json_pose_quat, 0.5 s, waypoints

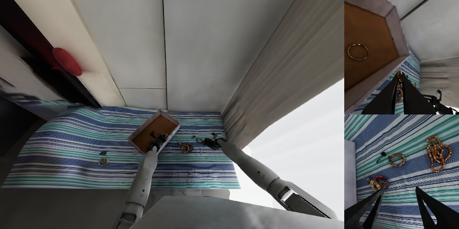R 496 -266 114, 31 23 -92, -33 -88 -33, 72. L 555 128 179, 80 -37 -47, 19 -59 78, 10. Base. Camera 159 58 1041, 59 0 -81, 0 -100 0
{"right": {"position": [0.496, -0.266, 0.114], "rotation": [0.144, -0.962, 0.193, -0.131], "gripper": 0.072}, "left": {"position": [0.555, 0.128, 0.179], "rotation": [0.356, 0.810, 0.280, 0.373], "gripper": 0.010}, "base": [0.000, 0.000, 0.000]}

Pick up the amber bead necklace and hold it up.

{"right": {"position": [0.505, -0.292, 0.095], "rotation": [0.105, -0.977, 0.136, -0.129], "gripper": 0.075}, "left": {"position": [0.573, 0.183, 0.170], "rotation": [0.319, 0.808, 0.348, 0.353], "gripper": 0.005}, "base": [0.000, 0.000, 0.001]}
